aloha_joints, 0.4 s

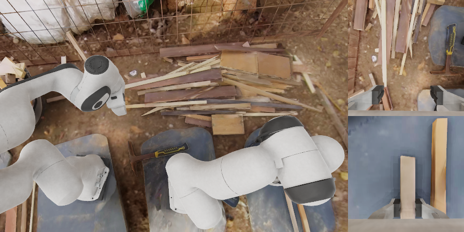R joints -54 38 -21 -130 46 159 -87, 75 -732 34, 2 2 -100, 29 -96 -1, 22. L joints -40 -24 16 -159 9 135 83, 332 91 278, 0 1 -100, -94 -35 0, 77. Camera 80 -170 1098, 22 3 -97, 12 -99 0
[-0.690, -0.422, 0.271, -2.774, 0.162, 2.360, 1.449, 0.99, -0.940, 0.666, -0.375, -2.269, 0.809, 2.781, -1.520, 0.28]

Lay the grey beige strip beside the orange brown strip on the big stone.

[-0.690, -0.422, 0.271, -2.774, 0.162, 2.360, 1.449, 1.00, -0.993, 0.685, -0.329, -2.241, 0.839, 2.790, -1.568, 0.00]
